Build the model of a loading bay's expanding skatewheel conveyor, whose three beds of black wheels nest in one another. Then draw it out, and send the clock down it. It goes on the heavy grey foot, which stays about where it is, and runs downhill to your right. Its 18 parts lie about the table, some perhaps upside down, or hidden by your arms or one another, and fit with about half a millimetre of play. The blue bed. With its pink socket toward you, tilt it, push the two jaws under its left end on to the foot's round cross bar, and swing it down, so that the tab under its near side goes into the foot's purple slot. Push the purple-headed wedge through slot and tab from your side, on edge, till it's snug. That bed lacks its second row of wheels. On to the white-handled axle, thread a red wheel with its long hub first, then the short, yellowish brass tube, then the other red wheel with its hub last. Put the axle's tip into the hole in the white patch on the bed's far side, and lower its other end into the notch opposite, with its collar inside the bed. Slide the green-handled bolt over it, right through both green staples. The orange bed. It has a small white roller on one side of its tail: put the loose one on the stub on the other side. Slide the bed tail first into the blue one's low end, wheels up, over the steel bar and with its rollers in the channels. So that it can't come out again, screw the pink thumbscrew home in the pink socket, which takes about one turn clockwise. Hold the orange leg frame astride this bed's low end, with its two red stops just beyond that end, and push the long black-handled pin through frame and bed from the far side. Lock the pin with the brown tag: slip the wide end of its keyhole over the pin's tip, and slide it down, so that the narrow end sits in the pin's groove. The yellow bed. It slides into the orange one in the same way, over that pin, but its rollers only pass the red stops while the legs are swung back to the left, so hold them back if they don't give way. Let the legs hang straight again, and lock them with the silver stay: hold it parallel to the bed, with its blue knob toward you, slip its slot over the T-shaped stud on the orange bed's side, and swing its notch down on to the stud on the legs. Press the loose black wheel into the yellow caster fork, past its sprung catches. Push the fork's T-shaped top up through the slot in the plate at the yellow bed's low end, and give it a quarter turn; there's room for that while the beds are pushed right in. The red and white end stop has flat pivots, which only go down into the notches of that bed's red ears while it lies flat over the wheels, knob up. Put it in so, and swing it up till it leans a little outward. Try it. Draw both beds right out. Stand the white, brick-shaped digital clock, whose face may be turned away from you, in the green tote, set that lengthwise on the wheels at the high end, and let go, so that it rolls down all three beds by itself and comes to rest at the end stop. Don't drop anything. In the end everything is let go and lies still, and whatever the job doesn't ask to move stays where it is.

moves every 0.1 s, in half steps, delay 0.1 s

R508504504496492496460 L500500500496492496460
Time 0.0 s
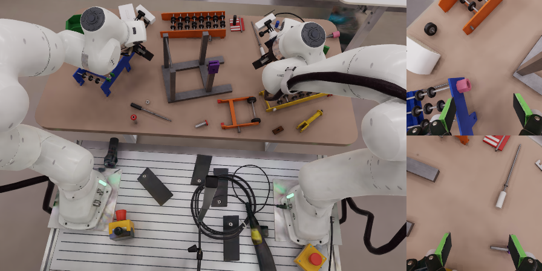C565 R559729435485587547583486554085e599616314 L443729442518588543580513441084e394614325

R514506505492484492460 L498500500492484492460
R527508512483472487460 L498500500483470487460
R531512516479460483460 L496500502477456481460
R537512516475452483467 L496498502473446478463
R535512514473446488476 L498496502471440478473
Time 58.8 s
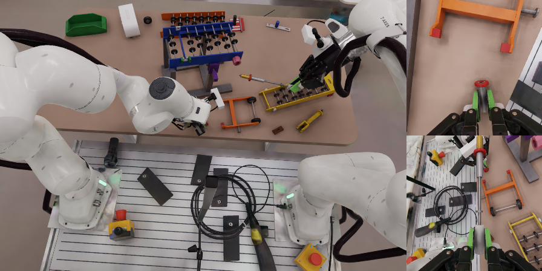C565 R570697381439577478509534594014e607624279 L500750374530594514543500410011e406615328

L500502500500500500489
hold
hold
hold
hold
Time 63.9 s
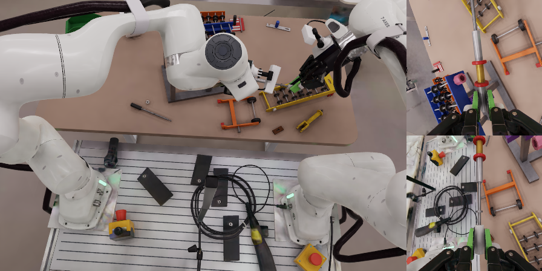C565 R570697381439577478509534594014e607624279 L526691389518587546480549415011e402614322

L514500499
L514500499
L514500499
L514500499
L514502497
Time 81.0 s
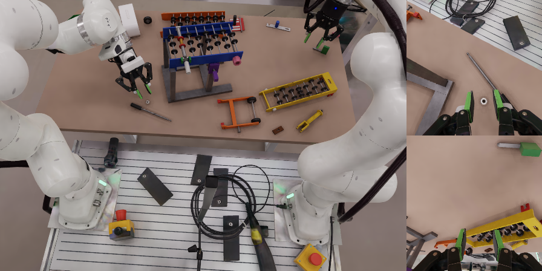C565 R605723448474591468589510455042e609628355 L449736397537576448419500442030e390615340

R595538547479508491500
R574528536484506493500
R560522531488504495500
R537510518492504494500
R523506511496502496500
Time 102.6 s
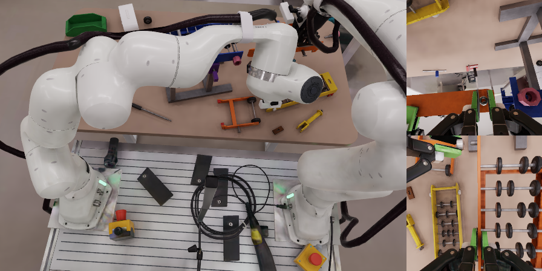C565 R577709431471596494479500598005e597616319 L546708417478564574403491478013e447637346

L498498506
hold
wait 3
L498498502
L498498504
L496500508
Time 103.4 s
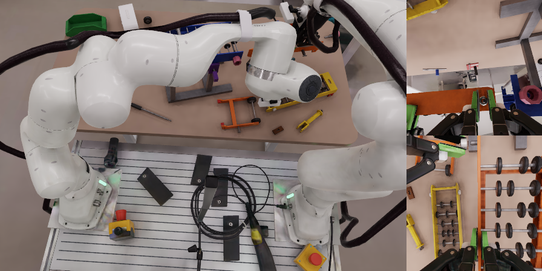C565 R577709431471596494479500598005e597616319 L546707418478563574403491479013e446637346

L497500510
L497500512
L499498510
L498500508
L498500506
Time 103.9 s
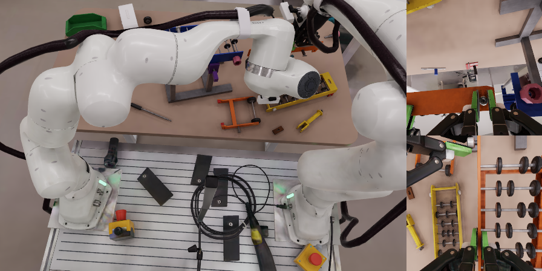C565 R577709431471596494479500598005e597616319 L545707420478563574403491479013e446637347

L498500506
hold
hold
hold
hold
L500498500502500500514
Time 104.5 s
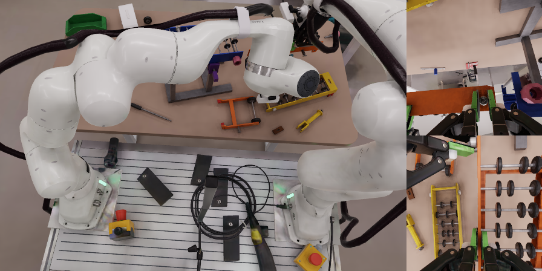C565 R577709431471596494479500598005e597616319 L545707421478563574403491479013e446637347

L500498498502500500513
L500498498500500500513
L500500498500500500505
L502498494
L503494490
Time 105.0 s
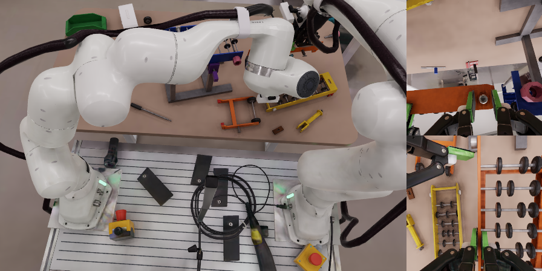C565 R577709431471596494479500598005e597616319 L545707421478563575403491480026e445636347

R498500500 L503484480
L498478472
R492500498 L486474463
R486502499500498502495 L476472459
R480504499 L461472456
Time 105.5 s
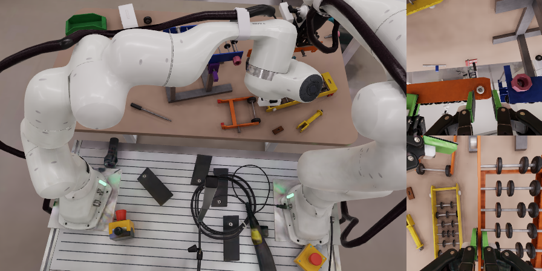C565 R577709431471596494479500598005e597616319 L544702415478563575403491480026e443634344

R480504499 L451474457
R484504499 L452480463
R486502499 L456482468
R494502500 L473490478
L481494485
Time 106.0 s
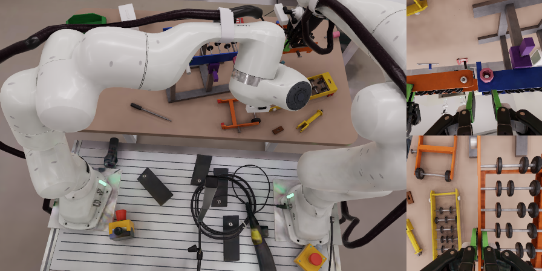C565 R573709430471595493478500598005e597616319 L533694405478562575403491480026e433625339

L494500492
L498502496
hold
hold
hold
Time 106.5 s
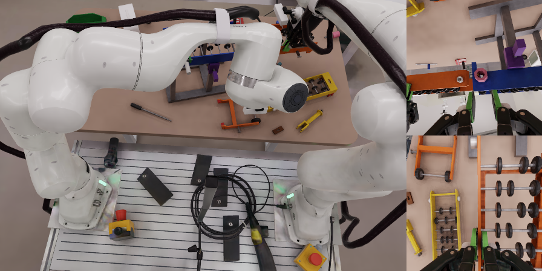C565 R573710430471595493478500598005e596616319 L532694404478563575403491479026e431624338

hold
R496500500
R494498498
R490498499
R488498497
R486498497
R486496495
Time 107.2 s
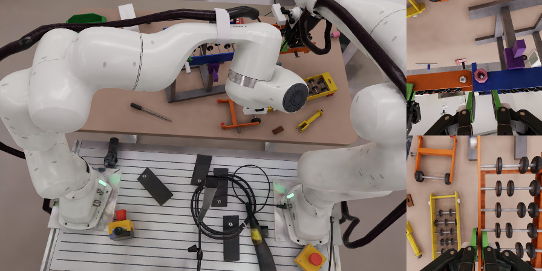C565 R571710430471595493478500598005e596616318 L532695404478563575403491479026e431624338

R486496495
R486498495
R486498495
R486498495
R486496495
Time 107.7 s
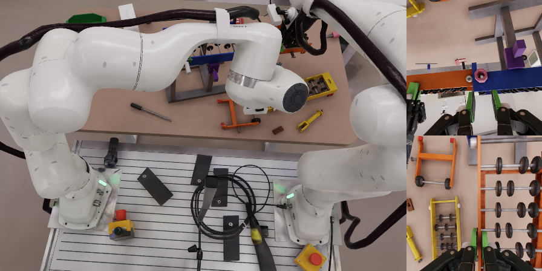C565 R567709429471595493478500598005e596616318 L532694404478563575403491479026e431624338

R486498495
R486498497
R486498497
R486496495
R486498495
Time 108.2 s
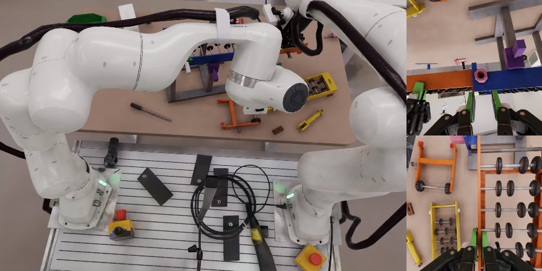C565 R563709429471595493478500598005e595616317 L532694404478563575403491479026e431624338

R490498497
R490498497
R488498495
R488498495
R488498495
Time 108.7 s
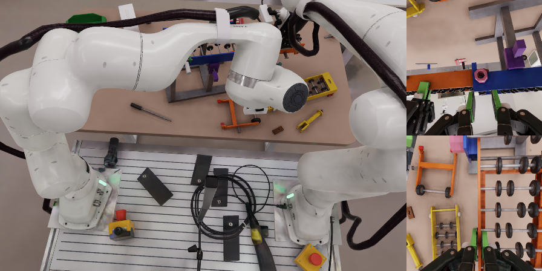C565 R560708428471595493478500598005e595616317 L532694404478563575403491479026e431624338

R490498497
R492498496
hold
hold
hold
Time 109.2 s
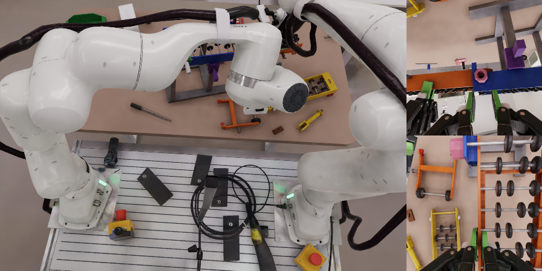C565 R559708427471595493478500598005e595616317 L532694404478563575403491479026e431624338

L490498501502492492512
L480496501503486484512
L460492500504472472510
L446488497508462459500
R494500498 L436482496511454451500
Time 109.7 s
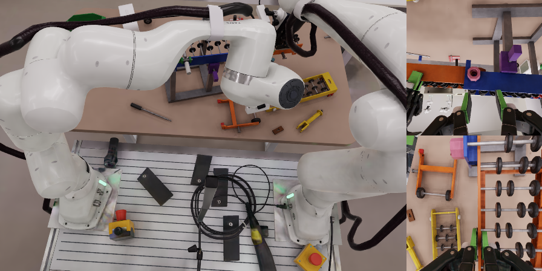C565 R559708427471595493478500598005e595616316 L527693404476564573407508463038e427622337

R488498497 L432480494513448447500
R474498493 L427476492513448445500
R465498492 L430474494513448445500
R459498492 L429474490513448445500
R461498492 L429476490513446447500
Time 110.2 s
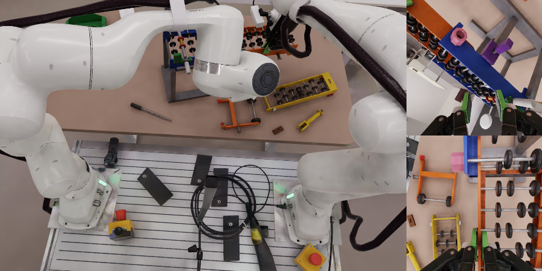C565 R552708426471595493478500598005e594616316 L507685402474569568458555428038e409616329

R461498492 L431480490513446447500
R461496492 L429480490513448447500
R462496494 L429482490515448447500
R462498494 L427486490515446447500
R462498494 L429494490513446447500
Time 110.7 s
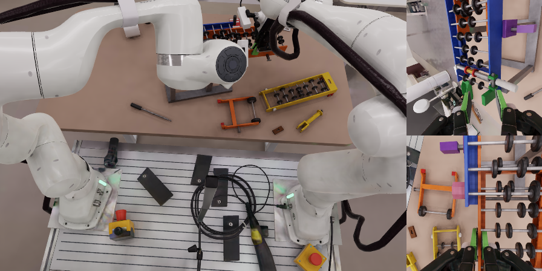C565 R543707424471595494478500598005e594616315 L490679400475572565521569431038e394614320

R462498494 L430496494511446445500
R472498498502500500514 L430502496511446447500
R480500499502500500511 L432506498513446447500
R490502501500500500510 L434514502513444447500
R496504498 L432516504511446447500
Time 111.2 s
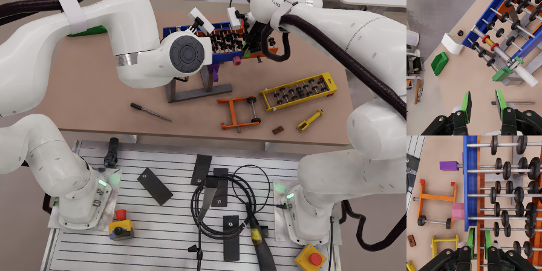C565 R536706422471596495478499598016e593616315 L472679398479576561581549468038e378617308

R498502500 L433522512509446449500
L437526516509444449500
R500490500 L441530525507444450500
R500478500 L444532533507444450500
R512468503 L452530535506452458500
